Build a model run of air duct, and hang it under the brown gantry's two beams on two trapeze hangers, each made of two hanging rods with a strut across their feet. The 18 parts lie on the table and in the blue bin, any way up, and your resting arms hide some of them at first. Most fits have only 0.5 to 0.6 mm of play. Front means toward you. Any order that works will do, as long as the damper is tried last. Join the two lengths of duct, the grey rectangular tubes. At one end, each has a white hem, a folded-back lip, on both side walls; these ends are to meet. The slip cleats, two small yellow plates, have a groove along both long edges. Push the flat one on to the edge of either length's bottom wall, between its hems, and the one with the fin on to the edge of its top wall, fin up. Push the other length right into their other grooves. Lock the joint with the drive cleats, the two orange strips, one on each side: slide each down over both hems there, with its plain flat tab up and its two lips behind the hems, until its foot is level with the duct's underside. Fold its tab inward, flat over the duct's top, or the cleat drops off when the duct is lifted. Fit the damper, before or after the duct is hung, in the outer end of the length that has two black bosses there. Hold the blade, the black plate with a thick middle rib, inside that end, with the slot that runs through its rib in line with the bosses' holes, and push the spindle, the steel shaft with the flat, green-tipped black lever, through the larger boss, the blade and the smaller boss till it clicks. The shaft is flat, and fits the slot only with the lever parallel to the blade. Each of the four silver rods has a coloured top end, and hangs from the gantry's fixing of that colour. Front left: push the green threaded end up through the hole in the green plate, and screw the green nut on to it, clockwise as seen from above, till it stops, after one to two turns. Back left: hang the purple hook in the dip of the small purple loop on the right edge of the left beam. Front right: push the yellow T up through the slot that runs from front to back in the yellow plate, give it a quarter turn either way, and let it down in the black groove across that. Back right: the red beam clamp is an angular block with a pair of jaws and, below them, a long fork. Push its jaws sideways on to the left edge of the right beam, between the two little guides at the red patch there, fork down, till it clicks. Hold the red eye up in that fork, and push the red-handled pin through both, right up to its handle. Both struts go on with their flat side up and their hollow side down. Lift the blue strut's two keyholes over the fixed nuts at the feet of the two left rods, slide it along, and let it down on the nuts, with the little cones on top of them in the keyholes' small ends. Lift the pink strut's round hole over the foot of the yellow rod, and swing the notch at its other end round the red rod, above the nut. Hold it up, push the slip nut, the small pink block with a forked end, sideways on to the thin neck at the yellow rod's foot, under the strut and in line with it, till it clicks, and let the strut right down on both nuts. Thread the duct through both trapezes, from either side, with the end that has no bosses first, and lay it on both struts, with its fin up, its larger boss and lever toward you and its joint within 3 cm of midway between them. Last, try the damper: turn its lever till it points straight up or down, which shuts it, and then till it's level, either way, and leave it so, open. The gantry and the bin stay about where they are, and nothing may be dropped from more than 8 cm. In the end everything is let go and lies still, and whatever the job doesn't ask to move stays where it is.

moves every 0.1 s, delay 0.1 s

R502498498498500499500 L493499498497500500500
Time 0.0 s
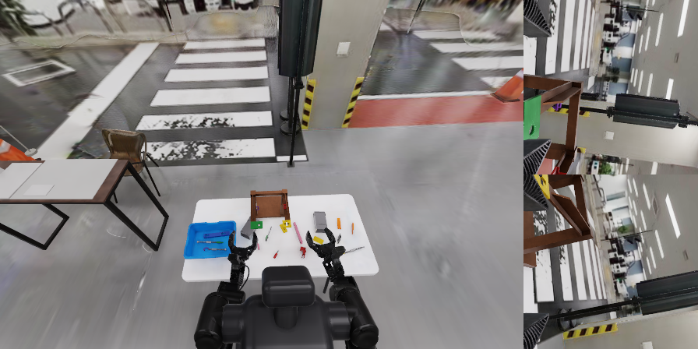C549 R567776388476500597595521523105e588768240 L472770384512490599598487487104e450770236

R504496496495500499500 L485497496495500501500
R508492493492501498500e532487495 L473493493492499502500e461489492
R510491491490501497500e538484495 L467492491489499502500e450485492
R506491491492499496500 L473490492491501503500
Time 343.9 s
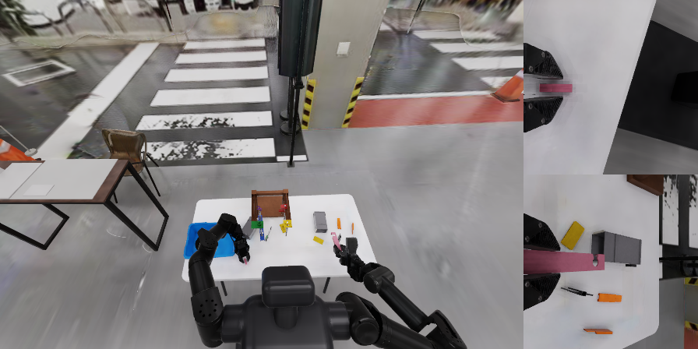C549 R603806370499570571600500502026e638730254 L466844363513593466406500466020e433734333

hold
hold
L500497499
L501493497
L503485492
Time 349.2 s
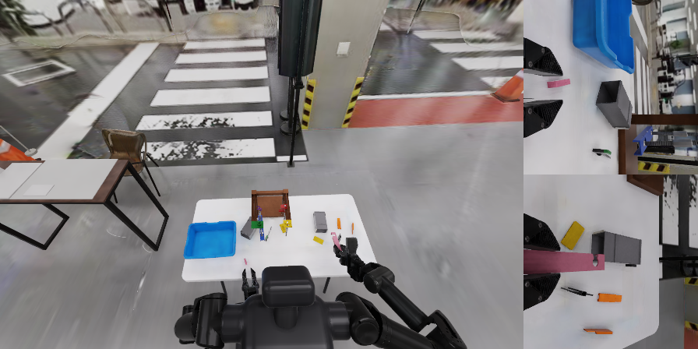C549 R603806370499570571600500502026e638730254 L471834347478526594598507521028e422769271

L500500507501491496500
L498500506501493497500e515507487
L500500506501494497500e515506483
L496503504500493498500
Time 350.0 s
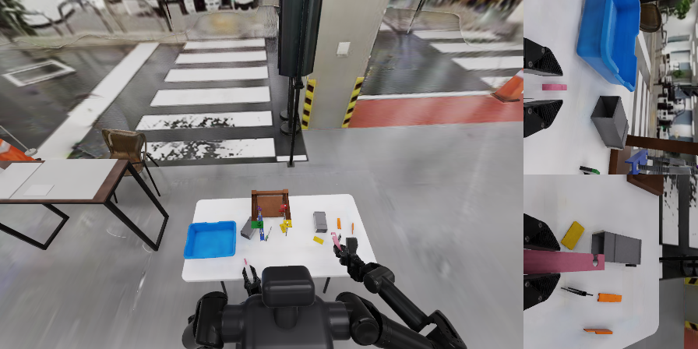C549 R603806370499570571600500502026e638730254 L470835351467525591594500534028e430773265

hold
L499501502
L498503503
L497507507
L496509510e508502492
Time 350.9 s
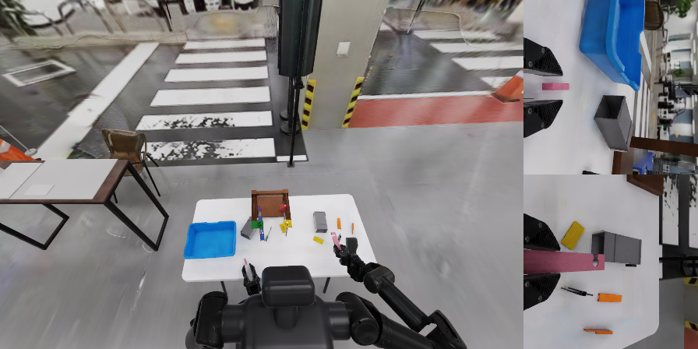C549 R603806370499570571600500502026e638730254 L469839355468526591594500533028e434774263

L497505506
L498506506e507502498
L498505505e507502497
L497505503
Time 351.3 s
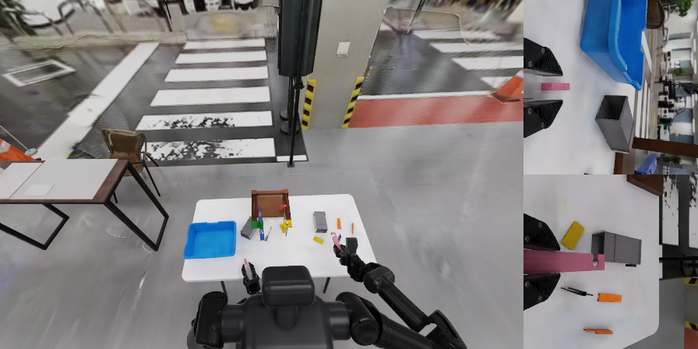C549 R603806370499570571600500502026e638730254 L468841357468526591595500533028e436775264

L498505503
L499503503500500500472
L499501502500499500472
L500500501500499500481
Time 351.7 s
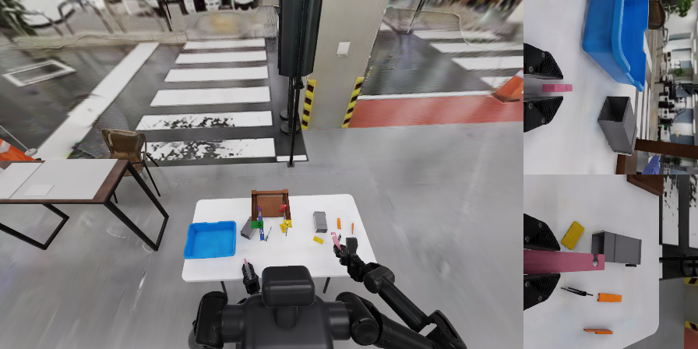C549 R603806370499570571600500502026e638730254 L468843358468526591594500533014e437775264

L500500501500500500492
L499500501500500500492
L499500501500500500492
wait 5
R504499499500503500490 L500496500
R507499497500506499490 L500491500
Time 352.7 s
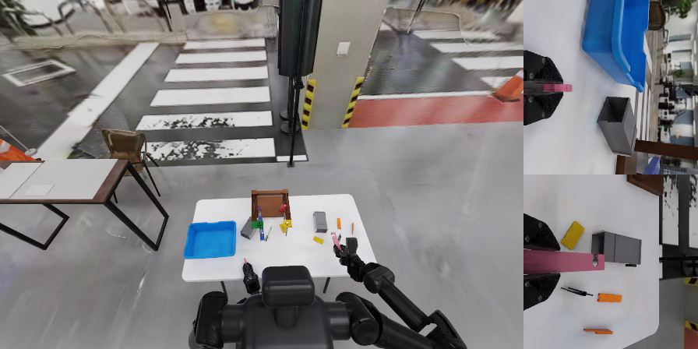C549 R603806370499570571600500502026e638730253 L467842358468526591594500533009e436775264

R507503494501510498490 L502481498
R505507492501513498490 L503475497500501498492
R490516492501513498490 L506469492500503494492
R477520495502512498490 L506467486500503490492
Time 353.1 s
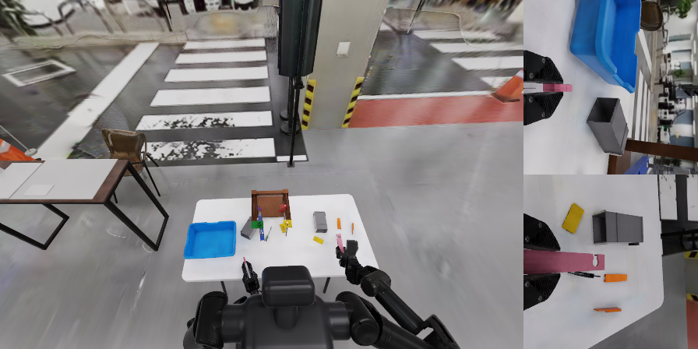C549 R607809367517569571598495482026e633737251 L467833357469527591595498532009e429772261

R464521498502507500490 L508471482500504488492e477486478
R462518502502504501490 L508476482500505486492e480487479
R466515503502503501490 L505481484499503487492
R466513504502502500490 L505482487499503488492
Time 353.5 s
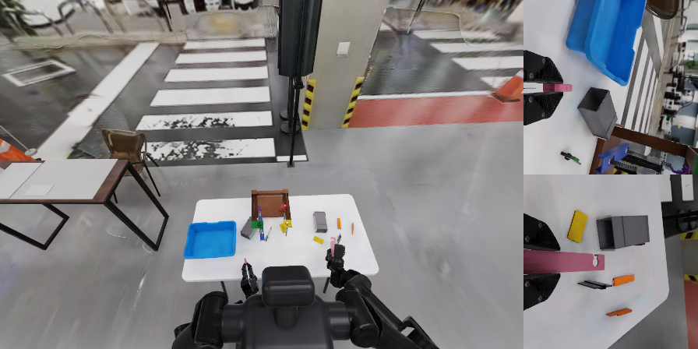C549 R595816366522567571597495475026e626749253 L469824352478531593595483527009e421767256

R465512506 L507482487500504487492
R464510506501501501490 L506484486500505487492
R465508507502500501490 L507485487500505487492
R464508508502500500490 L507486489500504487492
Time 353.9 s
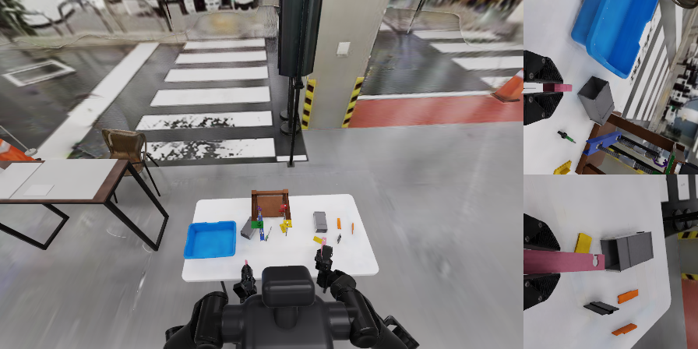C549 R580821368524565572596495472026e615760256 L471817347491533594591465521009e413762253

R466507508502500500490 L506487490499504488492
R464506508503499501490 L506488491499504488492
R464505508503499500490 L507488491500504487492
R465505508502499500490 L507490491500504487492
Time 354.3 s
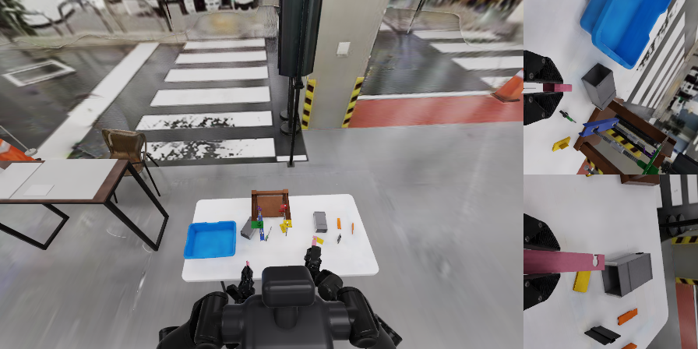C549 R568823371524562575596496472026e606767258 L473812344501534594585451517009e408758252

R464502509503498500490 L506492493499504487492
R464501509504498500490 L506492494499504487492
R465502508503498500490e474511506 L506492495500504488492
R465501508503498500490e475510507 L506494496500504488492
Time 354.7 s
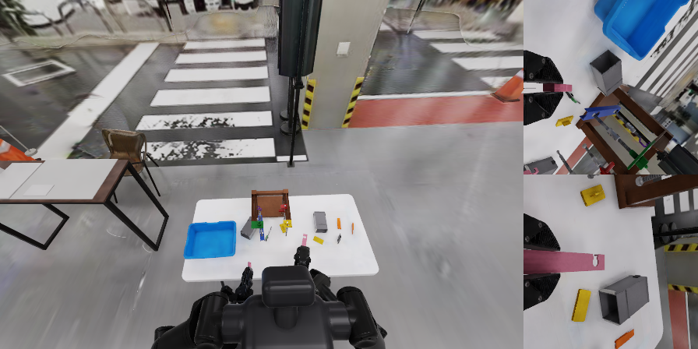C549 R554824374522559578597497474026e597772262 L475809342513533593576436513009e405754252

R464500508504498500490 L506495498500504487492
R465499508504498500490 L506494498500504488492
R465499508504498500490 L506495500500505487492
R464498509505498500490 L507497501500505485492
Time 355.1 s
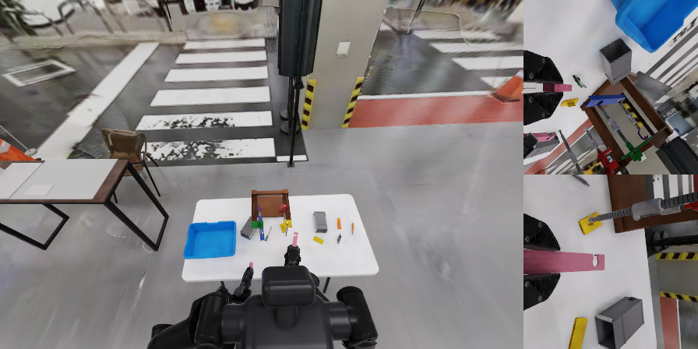C549 R540823377520554582597499477026e587775265 L477808341524530592564423508009e402752254

R471499506503498501490 L505497501500503489492e496495499
R478500504502498500490e496501516 L506499503500504487492e496495500
R483499505503499500490e499501517 L507502505500505483492
R489500503 L507503509500506482492
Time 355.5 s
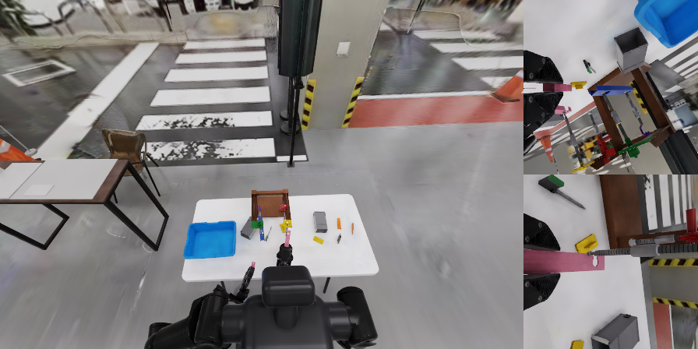C549 R530823379519551584598500478026e582776269 L480808342535524590547412505009e400749255

R496501501 L507504511500506482492
R500500501 L505507514501506483492
Re507499510 L506510515501506483492
Re508498512 L503506511501503490492
